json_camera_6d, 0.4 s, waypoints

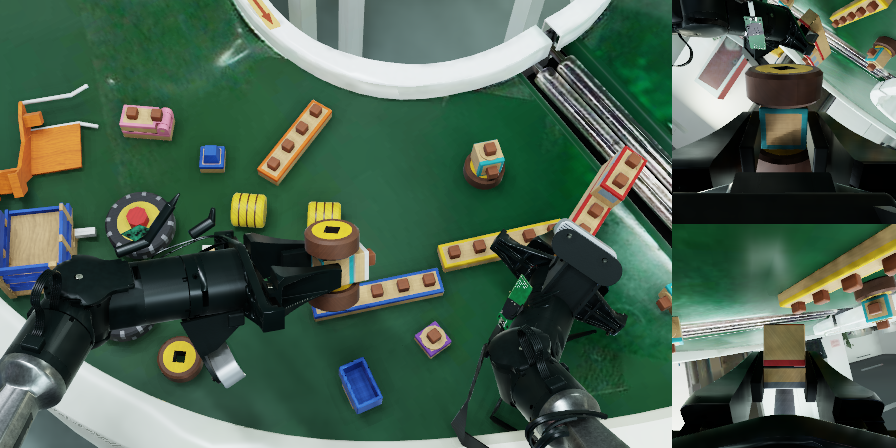R 275 22 1034, 41 -51 76, -81 -58 5, 31. L -8 39 855, 93 -13 35, -37 -41 83, 31. Camera 1019, 0 -43 -90
{"right": {"position": [0.275, 0.022, 1.034], "rotation": [-0.413, 0.637, 0.651, -0.813, -0.580, 0.052], "gripper": 0.031}, "left": {"position": [-0.008, 0.039, 0.855], "rotation": [-0.037, 0.902, 0.431, -0.368, -0.413, 0.833], "gripper": 0.031}}

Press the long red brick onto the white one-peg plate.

{"right": {"position": [0.219, -0.022, 1.004], "rotation": [-0.735, 0.500, 0.459, -0.673, -0.624, -0.397], "gripper": 0.000}, "left": {"position": [-0.006, 0.033, 0.855], "rotation": [-0.037, 0.897, 0.440, -0.367, -0.422, 0.829], "gripper": 0.000}}
